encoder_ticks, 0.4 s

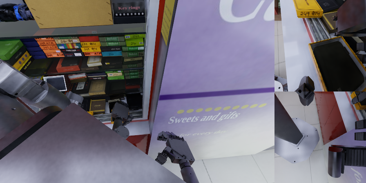R joints -104 101 -153 90 120 32 63, 287 46 167, -38 34 -86, -92 -8 38, 122, tips -60 -29 152, -101 -168 146, -76 -187 143, -6 -90 63. L joints -106 -78 -20 61 57 -82 89, 372 413 55, -24 16 -96, 59 81 -1, 120, tips -60 51 145, -91 186 128, -69 212 122, -11 105 33. Torso joints 235. Base. Head 34 49. Camera 49 36 879, 54 37 -75, 57 -82 0
865,3201,312,3072,3410,2410,2769,122,-60,-29,152,-101,-168,146,-76,-187,143,-6,-90,63,844,1155,1823,2740,2695,1118,3058,120,-60,51,145,-91,186,128,-69,212,122,-11,105,33,235,0,0,2048,2439,2603

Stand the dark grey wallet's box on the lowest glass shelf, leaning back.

865,3201,312,3072,3410,2410,2769,124,-60,-30,151,-101,-167,146,-76,-186,143,-6,-90,64,841,1151,1821,2738,2689,1120,3069,120,-60,51,145,-91,186,128,-69,212,123,-11,105,32,235,0,0,2048,2437,2603
